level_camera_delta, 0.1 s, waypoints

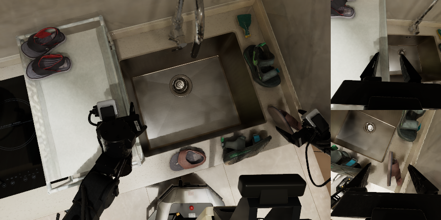R 451 740 73, -36 74 57, 81 -6 59, 94. L -102 606 95, -9 61 79, 98 -10 19, 51. Camera 1054, 3 99 15, 100 -3 0

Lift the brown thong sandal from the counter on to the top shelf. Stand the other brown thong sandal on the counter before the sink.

R500500500500500500501 L550506477495503490499
